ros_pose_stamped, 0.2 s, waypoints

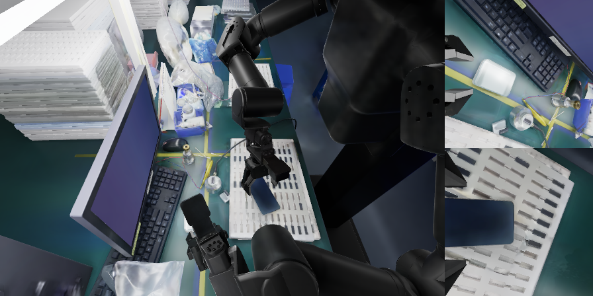R 199 111 50, -12 36 -93, 94 33 0, 88. L 390 267 118, 28 -54 -79, -88 -47 0, 37. Camera 334 431 681, -1 -62 -78, -100 3 -1
right_pose: {position: {x: 0.1991, y: 0.1105, z: 0.0499}, orientation: {x: -0.566, y: -0.802, z: -0.113, w: 0.155}}
right_gripper: {position: 0.0877}
left_pose: {position: {x: 0.3898, y: 0.2668, z: 0.1183}, orientation: {x: 0.811, y: -0.490, z: 0.275, w: 0.165}}
left_gripper: {position: 0.0368}

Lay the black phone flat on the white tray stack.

right_pose: {position: {x: 0.1972, y: 0.1105, z: 0.0425}, orientation: {x: -0.566, y: -0.803, z: -0.107, w: 0.156}}
right_gripper: {position: 0.0883}
left_pose: {position: {x: 0.3893, y: 0.2668, z: 0.1180}, orientation: {x: 0.811, y: -0.488, z: 0.275, w: 0.166}}
left_gripper: {position: 0.0362}
